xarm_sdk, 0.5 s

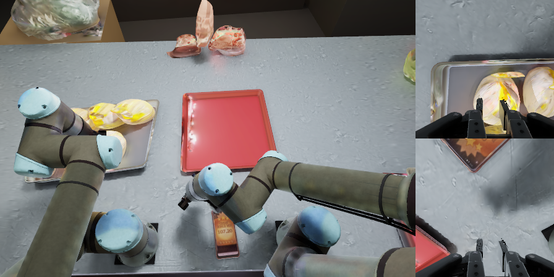R 136 97 113, 22 31 -93, -79 61 1, 23. L 283 416 221, 25 3 -97, -10 99 0, 24. Camera -167 25 927, 55 0 -84, -2 -100 -1
right.set_servo_cartesian([136.4, 97.4, 113.2, 179.3, 22.2, -127.8])
right.set_gripper_position(221)
left.set_servo_cartesian([282.9, 415.9, 220.6, 179.7, 14.6, -174.1])
left.set_gripper_position(235)

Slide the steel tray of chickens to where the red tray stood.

right.set_servo_cartesian([188.8, 186.2, 106.4, 175.0, 23.5, -143.0])
right.set_gripper_position(218)
left.set_servo_cartesian([228.5, 558.9, 189.7, 180.2, 20.4, -173.1])
left.set_gripper_position(240)
